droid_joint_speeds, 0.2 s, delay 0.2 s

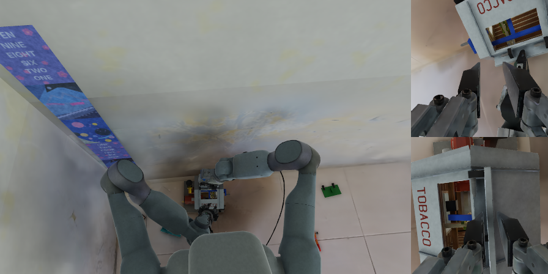R joints 31 75 -110 91 79 -25 -9, 408 4 191, 2 25 -97, 100 -6 0, 15. L joints -22 -71 107 -131 67 21 68, 289 -9 275, 48 -26 -83, 49 87 1, 22. Camera 64 36 1572, 41 -3 -91, -8 -100 -1

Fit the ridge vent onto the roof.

[0.17, -0.17, -0.15, 0.16, -0.12, -0.04, -0.07, 0.55, 0.00, 0.00, 0.00, 0.00, 0.00, 0.00, 0.00, 0.79]
